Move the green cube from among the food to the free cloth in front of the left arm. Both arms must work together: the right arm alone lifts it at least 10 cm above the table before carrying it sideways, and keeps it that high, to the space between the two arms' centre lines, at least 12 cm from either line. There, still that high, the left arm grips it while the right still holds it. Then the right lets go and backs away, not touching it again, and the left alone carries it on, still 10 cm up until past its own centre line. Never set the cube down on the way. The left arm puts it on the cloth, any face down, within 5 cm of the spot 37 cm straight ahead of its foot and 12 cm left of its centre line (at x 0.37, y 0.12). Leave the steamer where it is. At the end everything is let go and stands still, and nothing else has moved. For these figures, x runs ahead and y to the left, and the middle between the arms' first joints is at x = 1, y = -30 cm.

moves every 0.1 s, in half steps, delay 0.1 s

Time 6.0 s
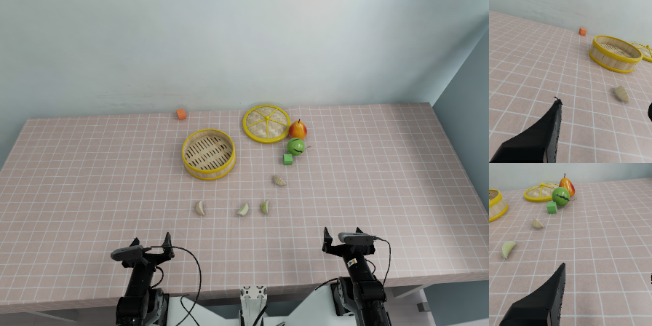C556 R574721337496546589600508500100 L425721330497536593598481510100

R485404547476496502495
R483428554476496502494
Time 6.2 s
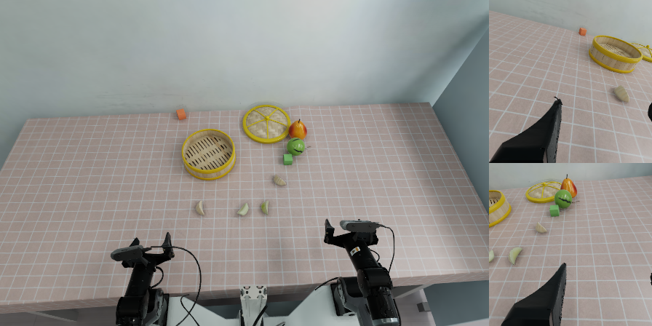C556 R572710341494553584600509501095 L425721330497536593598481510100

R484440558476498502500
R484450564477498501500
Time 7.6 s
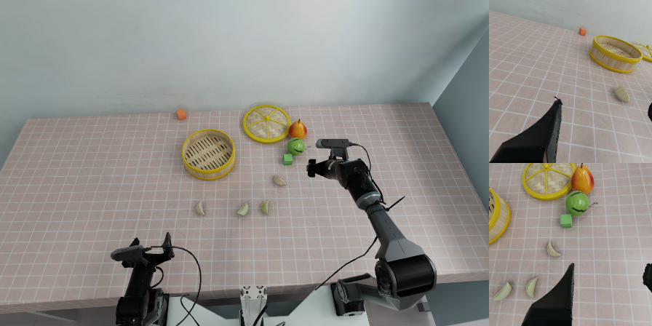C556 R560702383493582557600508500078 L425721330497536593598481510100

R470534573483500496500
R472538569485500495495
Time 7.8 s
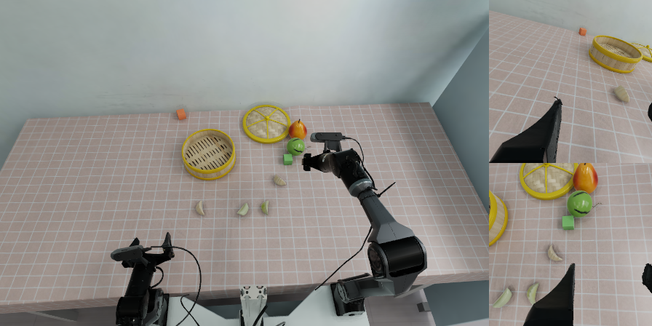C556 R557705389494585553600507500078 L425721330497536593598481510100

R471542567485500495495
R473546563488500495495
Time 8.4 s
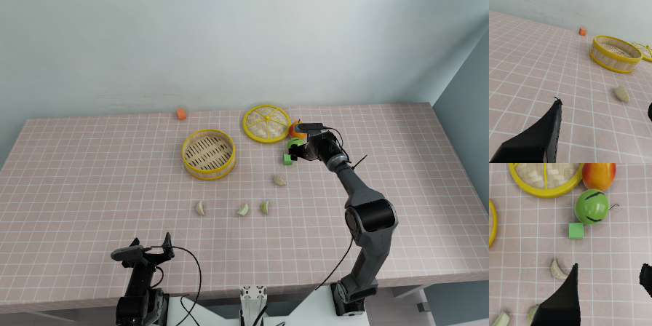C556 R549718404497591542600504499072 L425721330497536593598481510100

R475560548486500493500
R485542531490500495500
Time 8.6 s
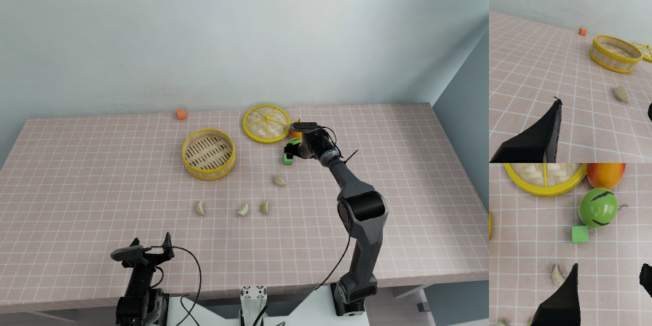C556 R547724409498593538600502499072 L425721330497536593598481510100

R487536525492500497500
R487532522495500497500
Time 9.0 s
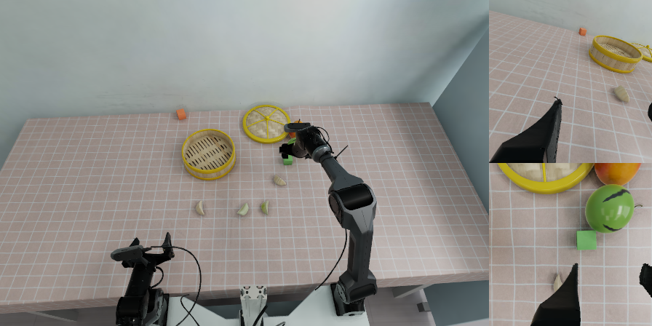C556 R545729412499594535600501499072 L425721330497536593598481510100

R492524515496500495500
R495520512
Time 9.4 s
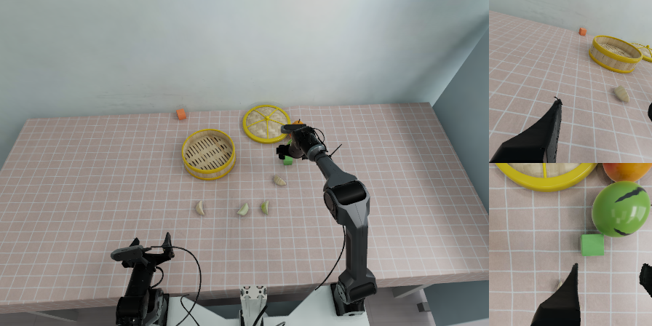C556 R543734414500595532600500499072 L425721330497536593598481510100

R495512510497500497500
R495514510
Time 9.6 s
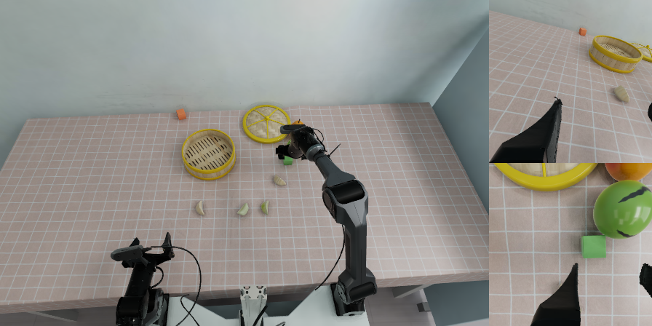C556 R543735414500595532600500499072 L425721330497536593598481510100

R495512510
R498508507
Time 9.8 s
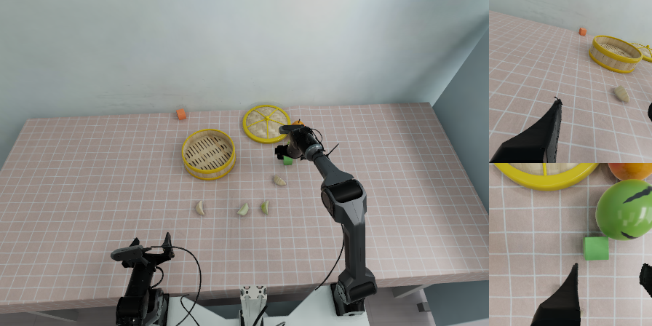C556 R542736415501595531600500499072 L425721330497536593598481510100

R501502504
hold
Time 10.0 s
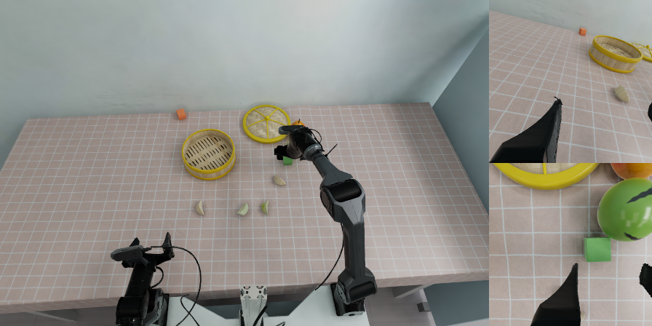C556 R542737415501595531600500499072 L425721330497536593598481510100

R500498503
R500498503
R501498502
R501498502
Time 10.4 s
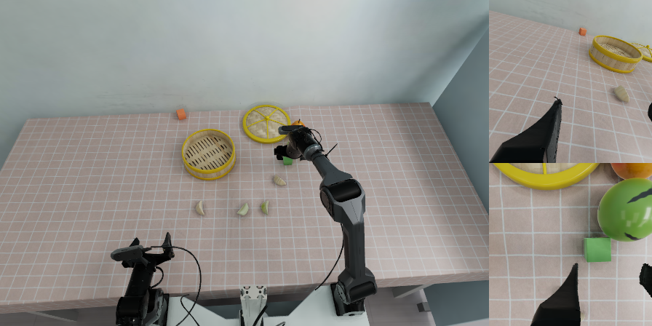C556 R542737415501595531600499499072 L425721330497536593598481510100

hold
hold
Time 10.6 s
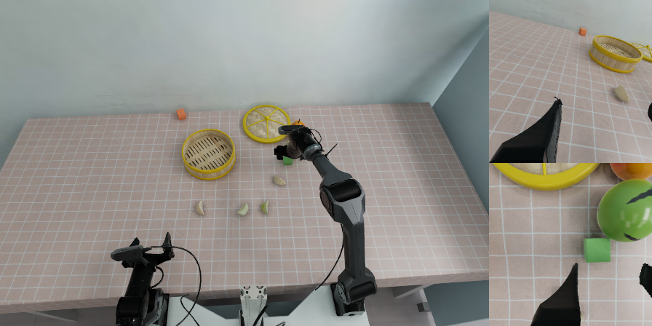C556 R542737415501595531600499499072 L425721330497536593598481510100

hold
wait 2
R497516508499502498489
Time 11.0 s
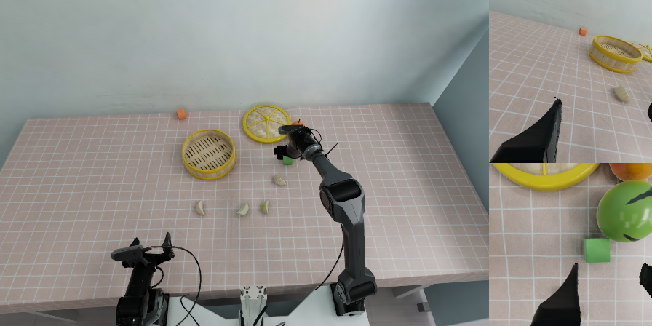C556 R542736415501595531600499499072 L425721330497536593598481510100

R495530515499502498489
R496538517498502501494
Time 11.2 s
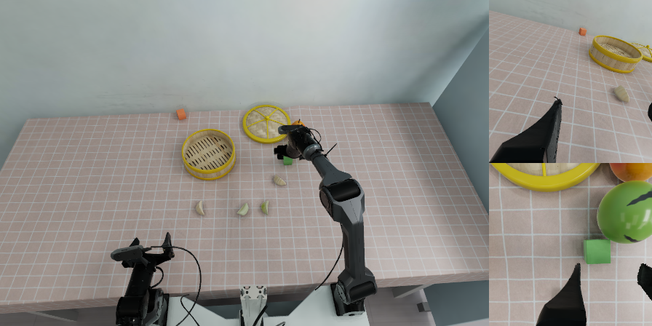C556 R542739416502595531600498498061 L425721330497536593598481510100

R496528511
R496520514501502502493
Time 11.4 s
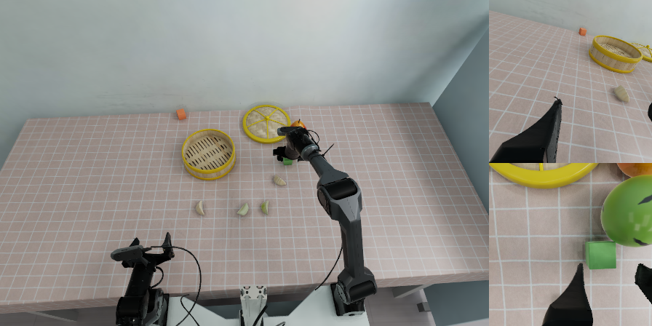C556 R542742416503596529600498498060 L425721330497536593598481510100

R493514516504502502493
R494514518
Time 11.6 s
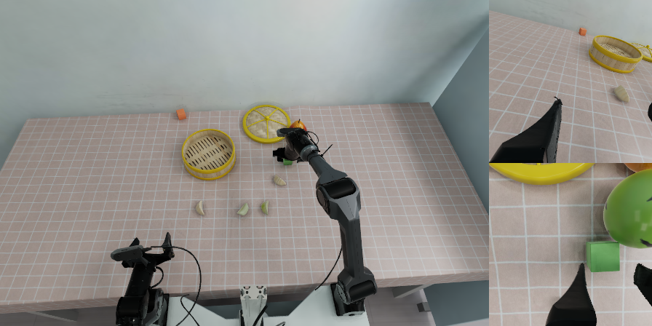C556 R542743417503596529600498497055 L425721330497536593598481510100

R496514517
R496514517
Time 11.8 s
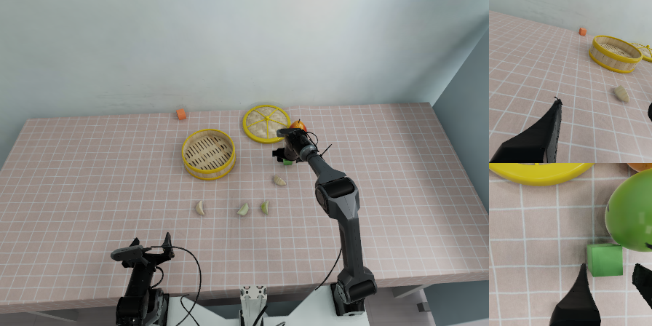C556 R542745417503596529600498497055 L425721330497536593598481510100

R495512515
R495510515
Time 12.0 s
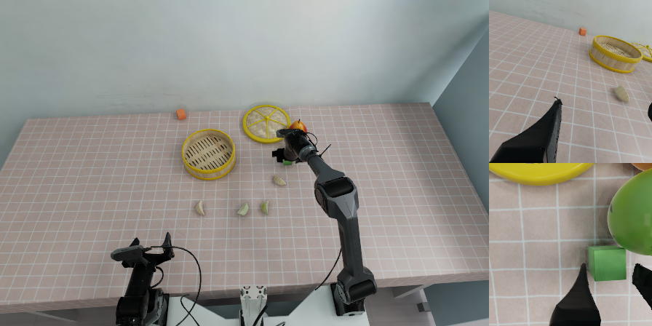C556 R541746418503596529600498497055 L425721330497536593598481510100

R496506514
R496500511
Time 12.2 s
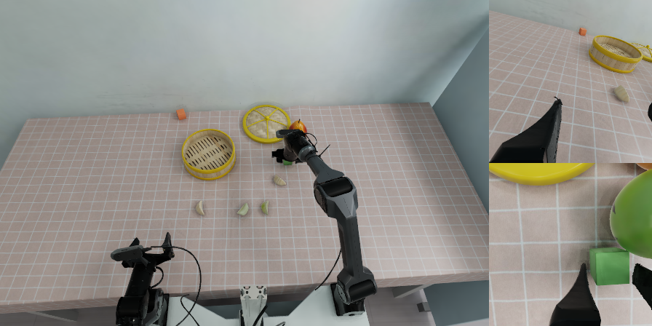C556 R541747418503596528600498497055 L425721330497536593598481510100

R496498511
R498496510
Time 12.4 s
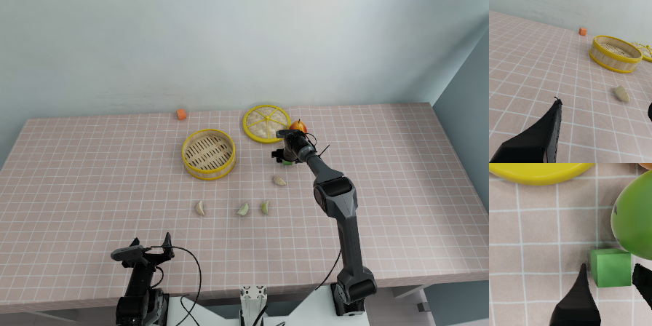C556 R541748419503596529600498497055 L425721330497536593598481510100

R497496508
R497496508
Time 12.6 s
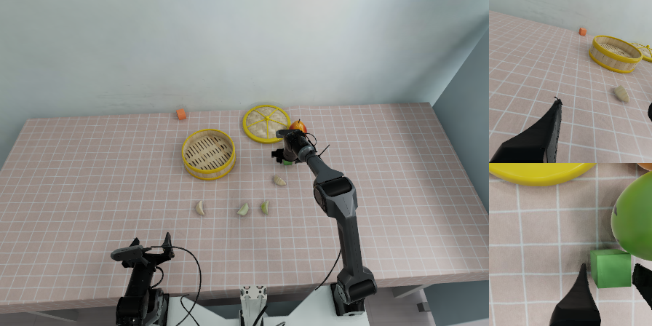C556 R541747419503596529600498497055 L425721330497536593598481510100

R498498507
R498498504
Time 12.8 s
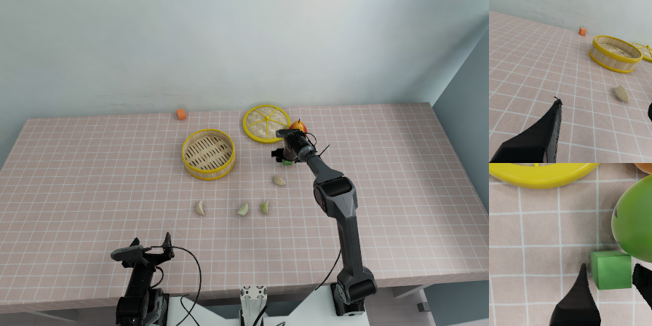C556 R541747419503595530600498497055 L425721330497536593598481510100

hold
hold
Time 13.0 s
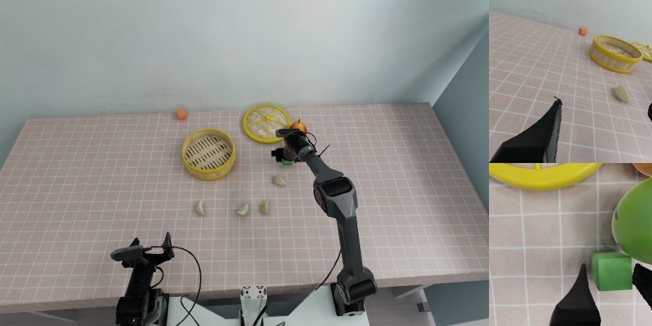C556 R541747420502595530600498497055 L425721330497536593598481510100

hold
R500500500500500500463
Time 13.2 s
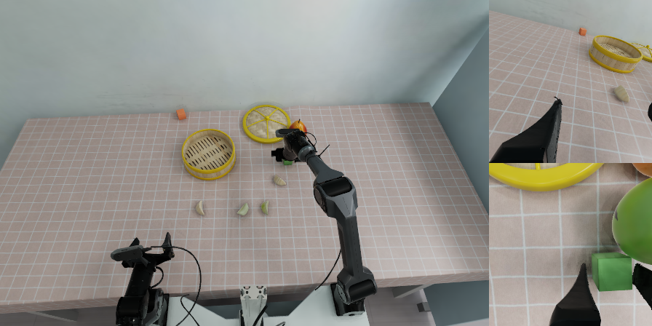C556 R541747420502595530600498497048 L425721330497536593598481510100

R500500500500500500463
R500500500500500500477
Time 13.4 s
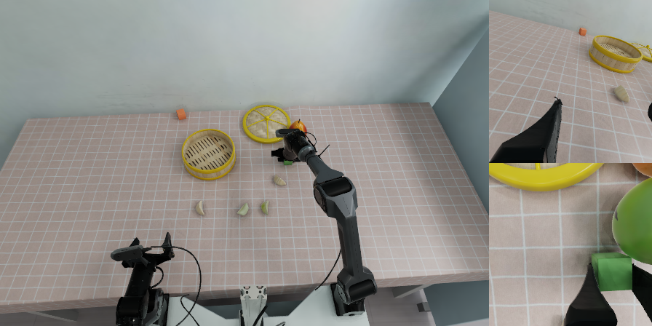C556 R541747420502595530600498497033 L425721330497536593598481510100

R500500500500500500486
R500500500500500500486
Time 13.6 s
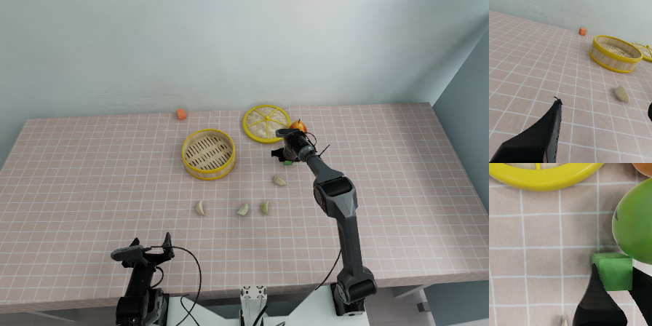C556 R541747420502595530600498497033 L425721330497536593598481510100

R500500500500500500486
R498470494500498506490 L507496502493506504500
R495442488499498511490 L514492501487510506500
R493416482497496515490 L520488501482516510500
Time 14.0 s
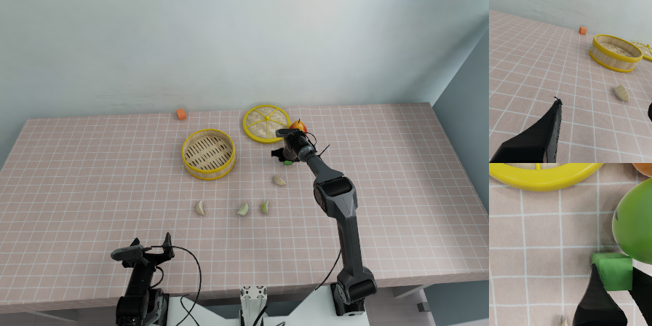C556 R540746419501595530600500498033 L425721330498539592598483510100

R494424484498496513490 L517488501487514509500
R501420489499496517490 L520488504485516507494
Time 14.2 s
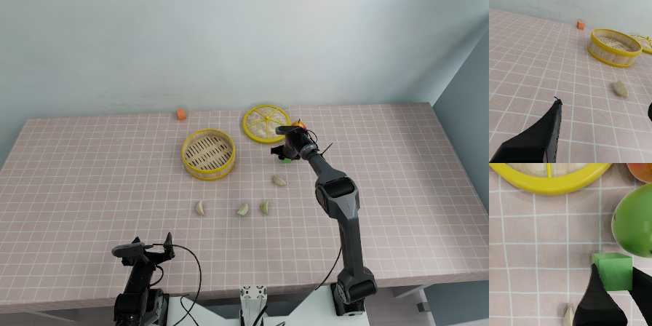C556 R539739419496595531600505498033 L426720330500543590599486506100

R502418490501494523490 L524488506484516509494
R503406492502494530490 L528484508482520510500
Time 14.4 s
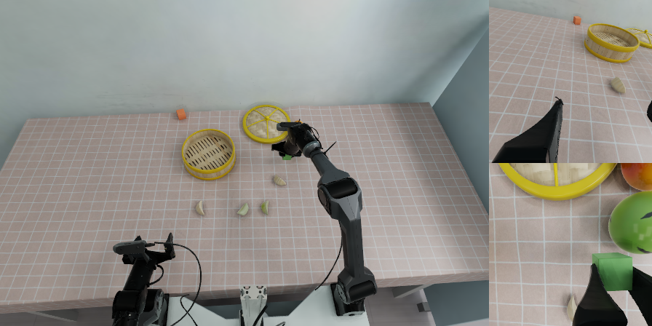C556 R539734419492595531600509499033 L428720331503547588599488503095

R500426494501494523490 L521488506488514508500
R498424491504494523490 L525488508487516506500
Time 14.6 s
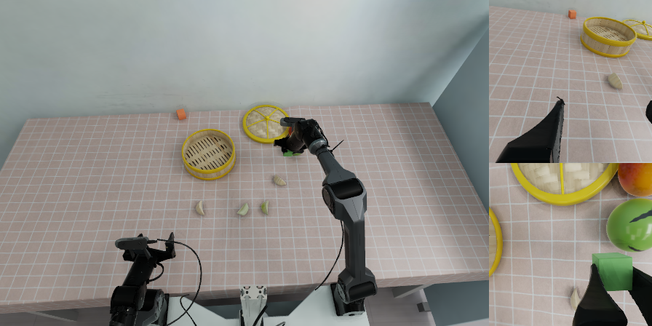C556 R539727419483593532598517500033 L429719331506551586600491499095

R492420488507494526490 L529486509484520506500
R492410488509494529490 L530484511482522507500
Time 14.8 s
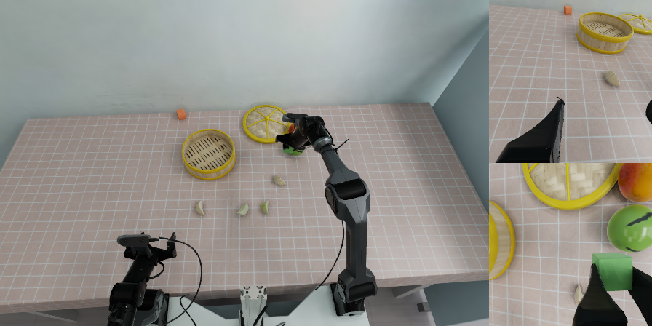C556 R539723419479592533597522501033 L431718332508554584600493495095

R477418473505492530490 L540480516482530507494
R461434455499490530490 L545480519481534508494
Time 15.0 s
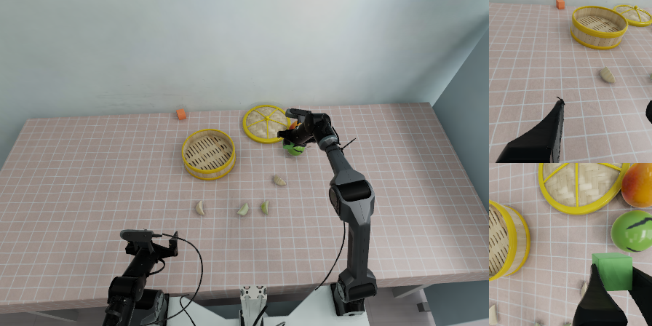C556 R538716419471589536595530503033 L433717333512558580599495489092

R445458439494488529490 L552478524481540508493
R437476430487486527490 L555476527481542506500
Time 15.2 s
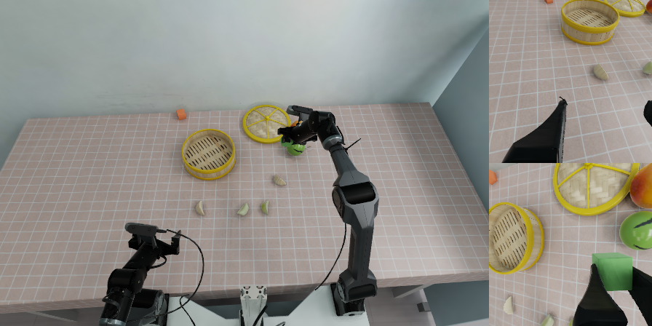C556 R534712415463586535592538504033 L437715334518563575598497479088

R433488428484484527490 L557474530484544503495
R429492427481482527490 L560474533486544502500
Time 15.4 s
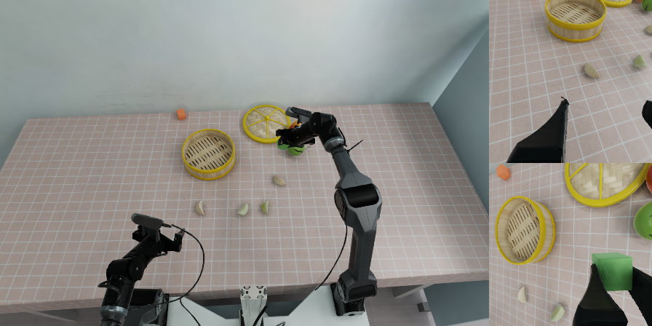C556 R530711411457585531590544505033 L441713337526567569595497467085

R426494424482482528490 L561476534487544500495
R426494424482482528490 L561476537490544501500
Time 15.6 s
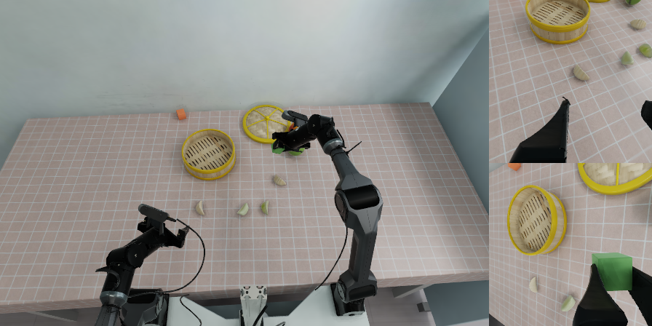C556 R524711406449583525586551505033 L446712340533570563590496457082

R428492425485482529490 L565478539493546498495
R429490427488484529490 L566478540496548495500
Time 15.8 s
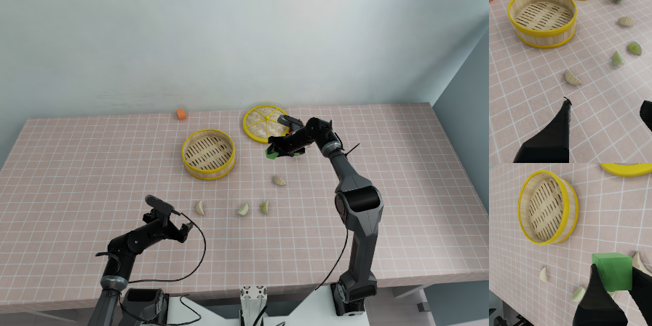C556 R519712400443580519582557506033 L450710343540572557585496447079

R429488427491484529490 L569478543498548491495
R430488431495486531490 L569478543499548490500
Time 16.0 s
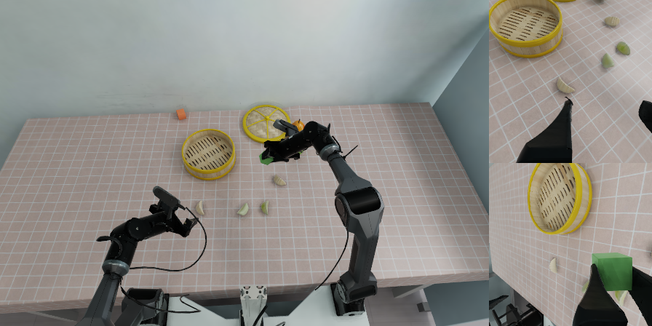C556 R512712393435575512576565507033 L456708348549572549575493434076

R430488434496490532490 L569480546501546489495
R431488435497492534490 L567480548504544489500
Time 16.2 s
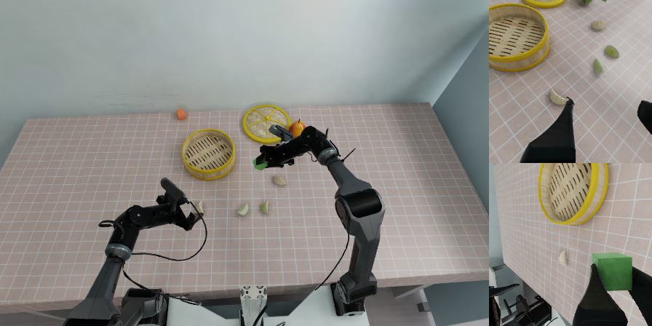C556 R508712389430571510572569507033 L460707351555571544569492428074

R431486435496492532490 L567484548507544486495
R434486438498492531490 L563484546508542485500
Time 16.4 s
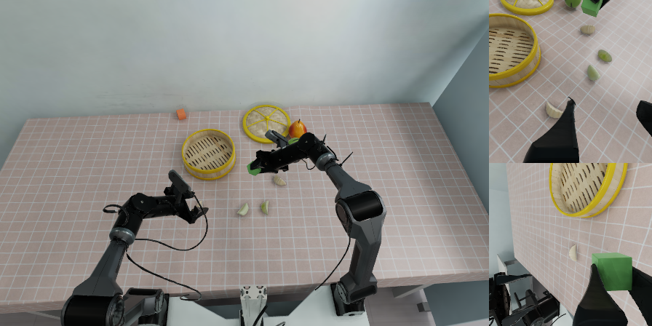C556 R503712384425565508566575507033 L464707356561569539561491421071

R452484457501494523490 L549488529505530488500
R459486461501494520490 L543488526505526488500
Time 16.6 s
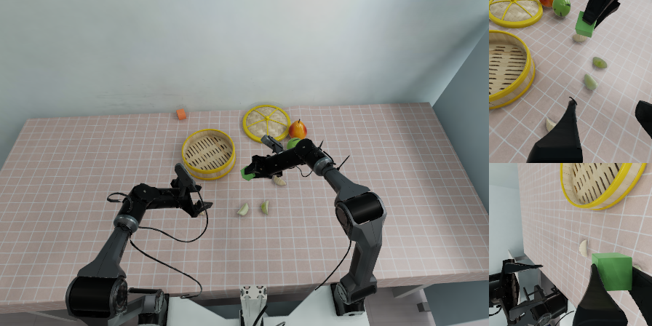C556 R497712379420560505560580508033 L468706360567566534551491415069

R463486463501494520490 L539488524505524488500
R463488463499494520490 L541490526507524486500
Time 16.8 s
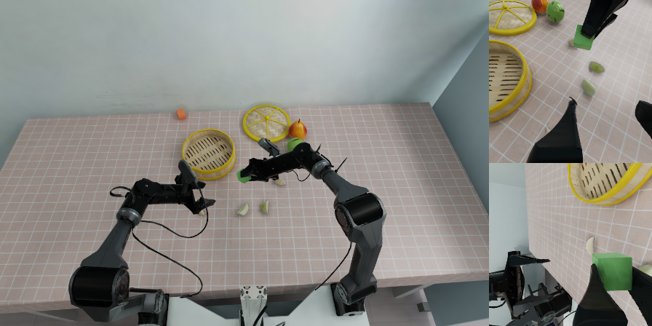C556 R496712378418557505557582508033 L470706362570564532548491413069

R468486466499496517490 L535490520506520489500
R474486472499496514490 L530492516505516490500
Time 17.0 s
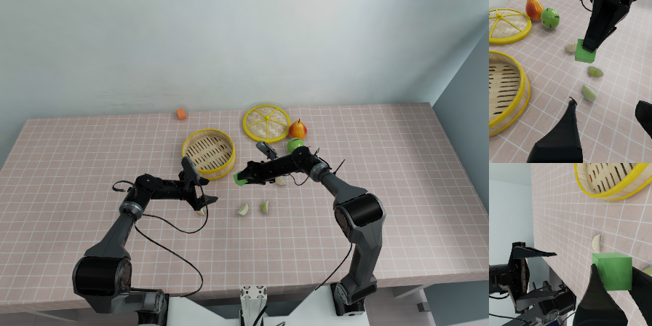C556 R493712375416554503554584508033 L472706364573562529543492410069

R479486476500496513490 L526492512503514492500
R482488479502496511490 L525492510503512492500
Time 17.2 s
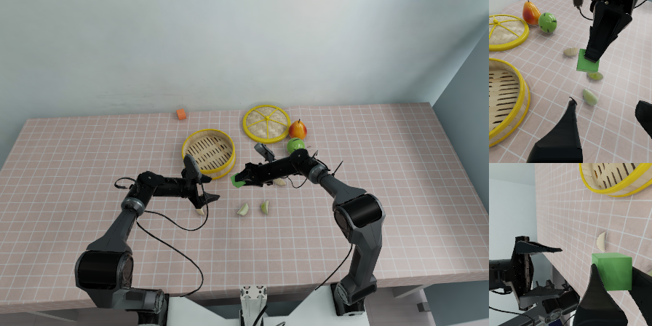C556 R491712374415552503552585507033 L473706365574561528541493409069

R483488480502496511490 L523492509503512492500
R483488480501498510490 L522492507503512492500
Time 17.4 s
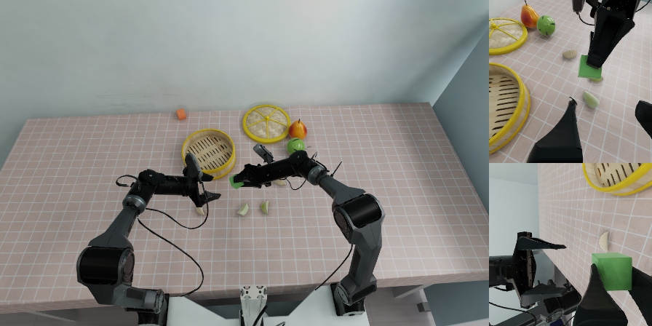C556 R490712373413550503550586508032 L474706367576559527538493408069

R485488479501498510490 L522492507503512492500
R486488480501498510490 L521492506503510492500
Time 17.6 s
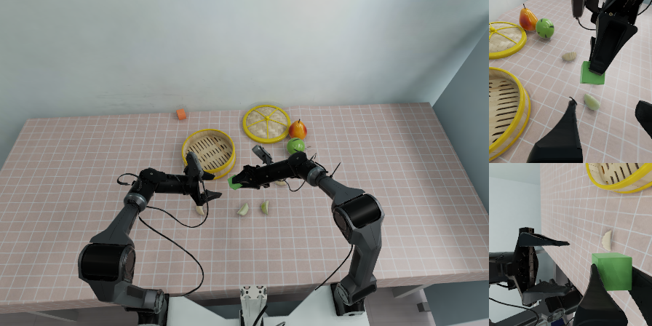C556 R489712372413549502549587507032 L475706367577559526537494407069

R490488485501498507490 L518492503502508493500
R494486490502498506490 L516492500500506494500
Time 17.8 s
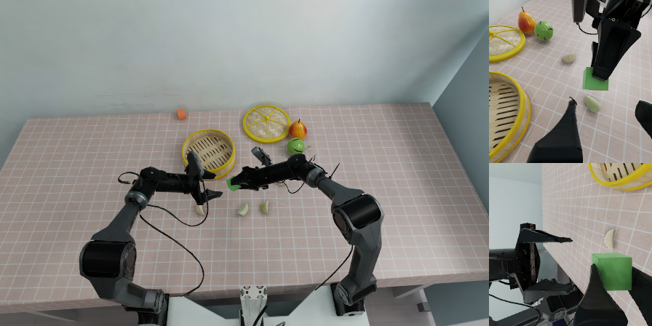C556 R488712371412548502548588507032 L475706368577558526535494407069

R498488491 L513492497499504496500
R499488493 L513492497499504496500
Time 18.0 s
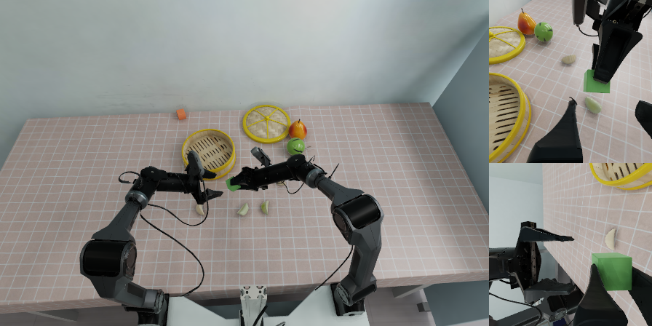C556 R488712371412548502548588508032 L476706368578558526535494407069

R499488493 L512494495498504494500
R499488493 L512494495499504496500
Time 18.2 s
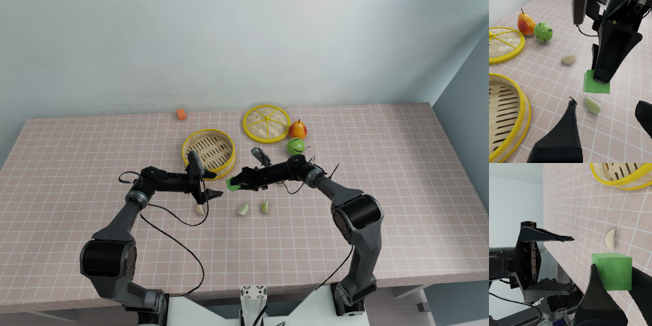C556 R488712371412547502547588508032 L476706368578557525535494406069

R498490494 L510494497
R499494496 L506496498
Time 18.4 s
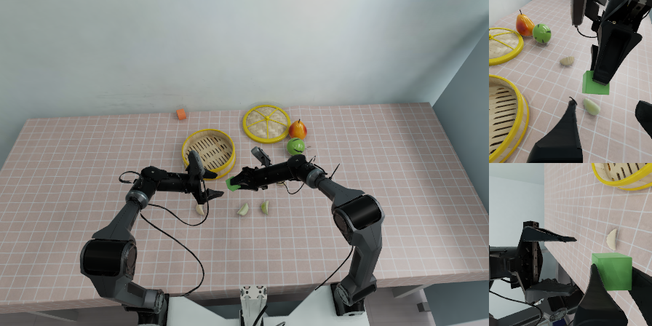C556 R488711371411546503546588509032 L477705368579557524534493406069

R499496496
R499498496
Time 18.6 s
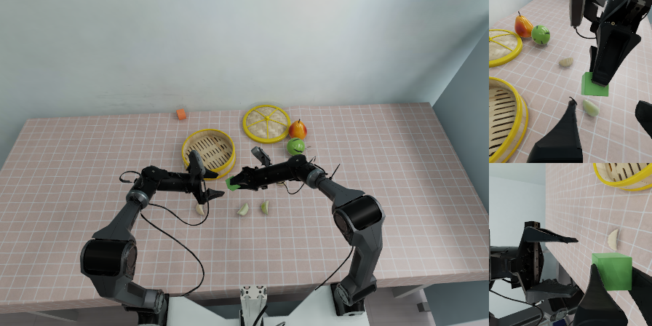C556 R488711371411546503546588509032 L477705368579556524533493406069

R499498496
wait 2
L515512508502504499492
L527522513503506500492
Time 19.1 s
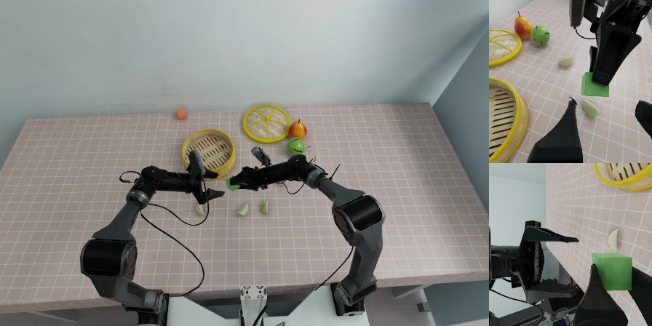C556 R488710370411546502546588509032 L478705368579556523533493406066

L533528517504508502500
L522520516504504502500
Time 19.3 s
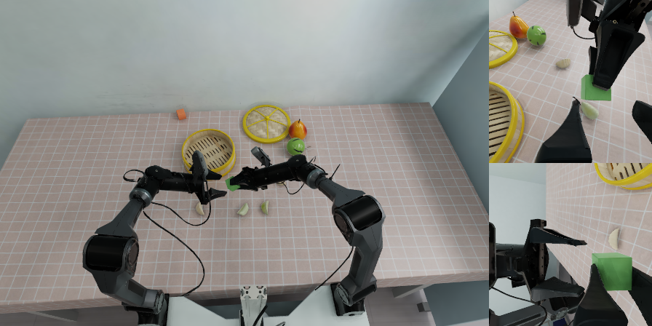C556 R487710370411546502546588509032 L481708368580556520529493405062

L516516515504500502493
L513512515504500502493
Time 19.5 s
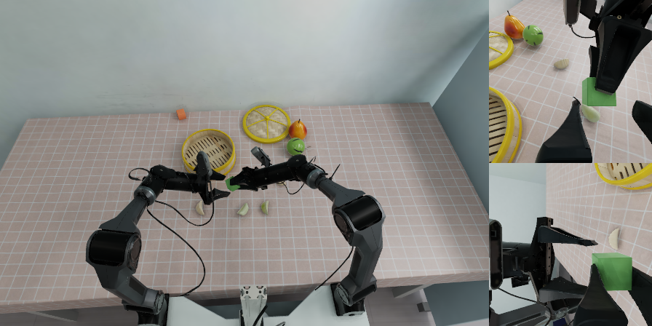C556 R487710370411546502546588509032 L482709369581556520528493404059

L513512515
L513512515
